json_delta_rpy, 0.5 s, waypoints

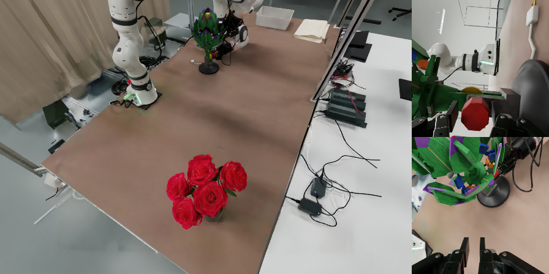R 364 -149 329, -50 8 -86, 77 51 -39, 19. L 204 21 96, -35 -94 1, -9 2 -100, 49. Camera 859 -1159 866, -32 51 -80, 86 50 -3

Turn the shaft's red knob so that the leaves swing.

{"right": {"position": {"x": -0.2, "y": -0.1, "z": 0.0}}, "left": {"position": {"x": 5.6, "y": 13.4, "z": -1.8}, "rotation": {"roll": 0.3, "pitch": -0.1, "yaw": 0.1}}}
